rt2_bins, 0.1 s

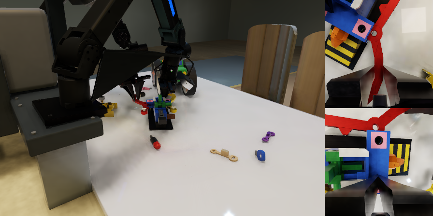R 383 -54 78, -2 27 -96, 49 84 23, 0. L 317 40 60, 2 -31 -95, -100 5 -4, 15. Camera -146 -737 383, 56 74 -37, 79 -61 0

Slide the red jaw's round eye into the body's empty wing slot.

0 128 128 128 128 128 128 255 128 128 129 129 130 128 255
